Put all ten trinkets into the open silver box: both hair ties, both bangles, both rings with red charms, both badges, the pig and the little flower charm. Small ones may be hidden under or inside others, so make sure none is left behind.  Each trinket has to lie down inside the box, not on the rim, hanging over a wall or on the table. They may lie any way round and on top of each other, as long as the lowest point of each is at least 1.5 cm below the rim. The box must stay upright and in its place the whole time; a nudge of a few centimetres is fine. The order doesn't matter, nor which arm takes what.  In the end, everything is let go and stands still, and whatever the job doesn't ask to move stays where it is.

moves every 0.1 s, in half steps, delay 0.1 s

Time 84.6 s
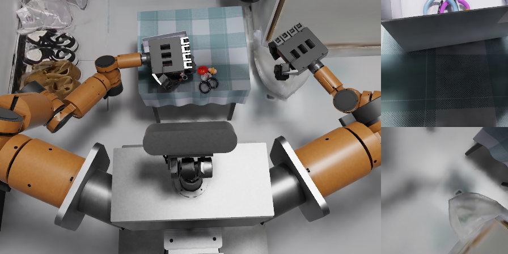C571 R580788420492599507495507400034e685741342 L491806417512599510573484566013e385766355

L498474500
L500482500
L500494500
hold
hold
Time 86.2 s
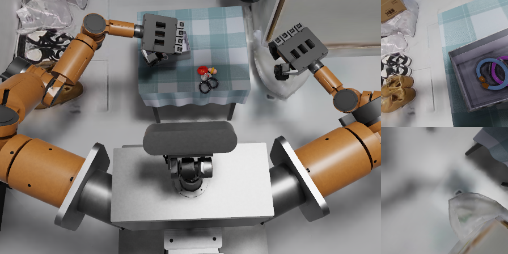C571 R580788420492599507495507400034e685741342 L471795436474594523580508559013e382750372

L445476544503494520500e496466524
L466484526503494512500e497480514
L489492511e498492504
hold
hold
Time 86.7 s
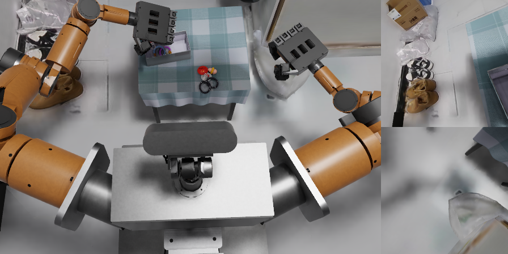C571 R580788420492599507495507400034e685741342 L461791443461589523576517563013e382743377

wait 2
L500512500
L500524500
L500528500
L500518500
L500518498
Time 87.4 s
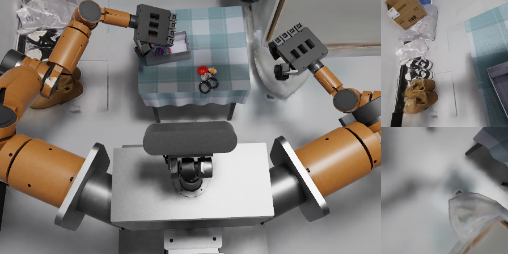C571 R580788420492599507495507400034e685741342 L461795444461589524576517563013e382744376

L500526498
L500530498
L500526500
L500522500
L502518498
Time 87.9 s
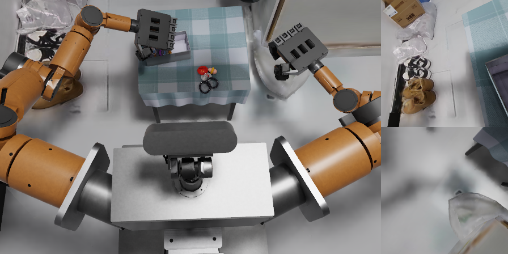C571 R580788420492599507495507400034e685741342 L461802443461589524576517563013e383746375

L502510498500500500520
L500502500500500500520
L500500500500500500506
hold
hold
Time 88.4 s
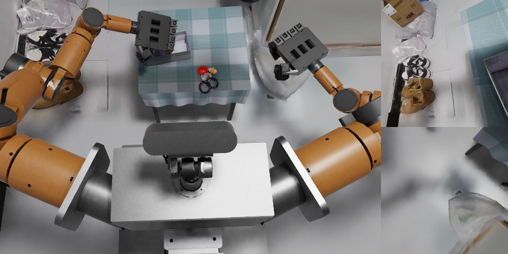C571 R580788420492599507495507400034e685741342 L461803443461589523576517563031e384747375

hold
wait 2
L500488500
L500476500
L498476502
L498476502
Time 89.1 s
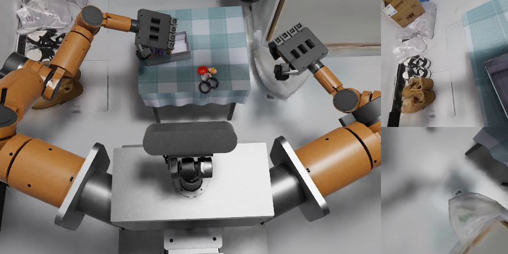C571 R580788420492599507495507400034e685741342 L461800443461589523576517563031e383746375

L500474502
L500472502
L500472500
L500472500
L500478502
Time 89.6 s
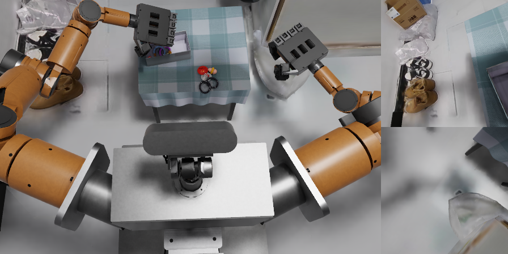C571 R580788420492599507495507400034e685741342 L461793443461589523576517563031e382744377

L498478502500500500540
L498474500500500500540
L500476500500500500540
L500488502500500500540
L500498502500500500540
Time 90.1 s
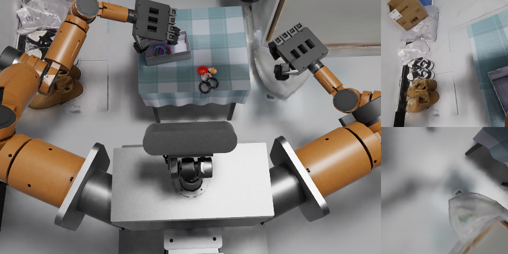C571 R580788420492599507495507400034e685741342 L461787443462589523576517563098e381742378

L500500500500500500540
L500500500500500500528
L500500500500500502510
hold
hold
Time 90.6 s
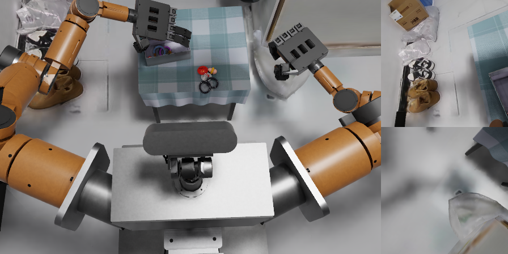C571 R580788420492599507495507400034e685741342 L461787443461589523576517563151e382742378

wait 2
L516502495502502496500e504506496
L557506480503506486500e517520485
L606512461504508472500e532536470
L643512444505508462500e545550455
L658510429503502458500e554556440
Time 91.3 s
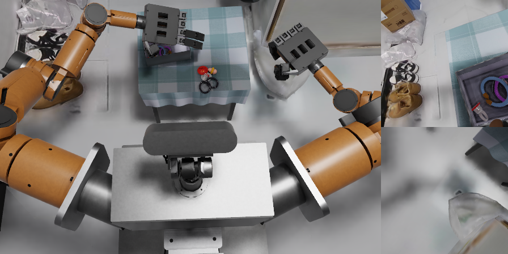C571 R580788420492599507495507400034e685741342 L478788438477593528580502559151e387747373

L655506423499494456500e559558430
L639504424495488456500e561552422
L617510430489482463500e557544418
L592518436484480473500e553532422
L568522443483482481500e544524433
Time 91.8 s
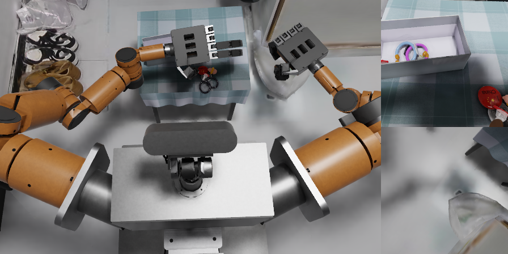C571 R580788420492599507495507400034e685741342 L514790421510596526568474568151e401760355

L547522455485484489500e532514448
L528516470490490495500e518508469
L511506487e507502489
L502500496
hold
